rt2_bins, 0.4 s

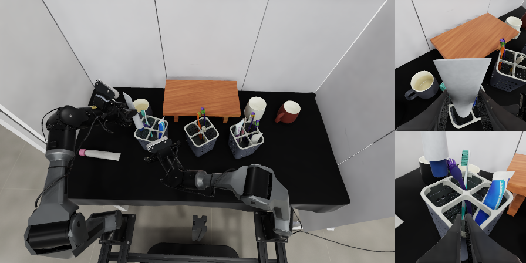R 289 152 141, 82 47 -32, 50 -87 1, 3. L 327 222 303, 61 -49 -62, -61 -79 2, 34. Camera -95 10 883, 50 -2 -87, -1 -100 2

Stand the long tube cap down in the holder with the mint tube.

0 128 128 128 128 128 128 248 128 128 117 128 129 128 255
